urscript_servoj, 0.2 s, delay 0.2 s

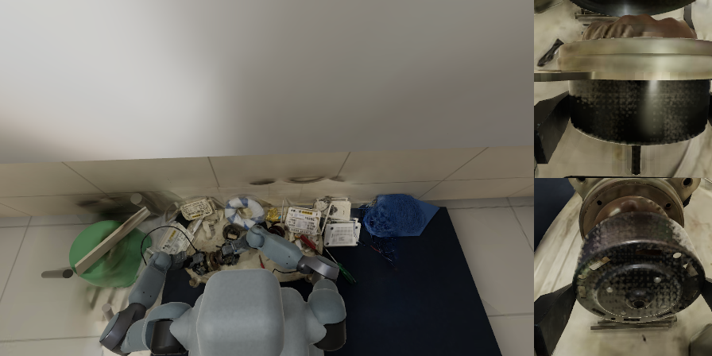R joints -36 77 -36 70 -12 -10 -50, 308 170 78, -14 62 -77, 95 31 8, 93. L joints 69 -45 -7 -71 -2 -10 58, 284 245 42, 8 -67 -74, -97 -23 10, 92. Camera 32 -42 1548, 45 -3 -89, -4 -100 1
servoj([-0.6325, 1.3496, -0.6252, 1.2241, -0.2097, -0.1816, -0.8807]) # right
rq_move(22) # right
servoj([1.1966, -0.7892, -0.1247, -1.2373, -0.0362, -0.1744, 1.0157]) # left
rq_move(24) # left

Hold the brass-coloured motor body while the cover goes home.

servoj([-0.6351, 1.3851, -0.6388, 1.2111, -0.2238, -0.2099, -0.8691]) # right
rq_move(33) # right
servoj([1.1945, -0.7919, -0.1270, -1.2381, -0.0376, -0.1714, 1.0120]) # left
rq_move(65) # left
